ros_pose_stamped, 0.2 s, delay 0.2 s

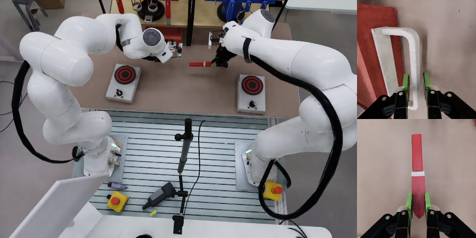R 388 -143 118, 1 47 -88, 100 -2 0, 22. L 505 135 37, 47 -1 -88, -88 3 -47, 26. Camera -303 9 1130, 36 1 -93, 4 -100 1
right_pose: {position: {x: 0.3884, y: -0.1433, z: 0.1181}, orientation: {x: -0.694, y: -0.678, z: -0.173, w: 0.170}}
right_gripper: {position: 0.0224}
left_pose: {position: {x: 0.5055, y: 0.1351, z: 0.0366}, orientation: {x: -0.676, y: 0.696, z: -0.172, w: 0.169}}
left_gripper: {position: 0.0263}

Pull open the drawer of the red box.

right_pose: {position: {x: 0.3885, y: -0.1434, z: 0.1181}, orientation: {x: -0.693, y: -0.678, z: -0.173, w: 0.171}}
right_gripper: {position: 0.0003}
left_pose: {position: {x: 0.4683, y: 0.1356, z: 0.0360}, orientation: {x: -0.676, y: 0.696, z: -0.172, w: 0.169}}
left_gripper: {position: 0.0261}
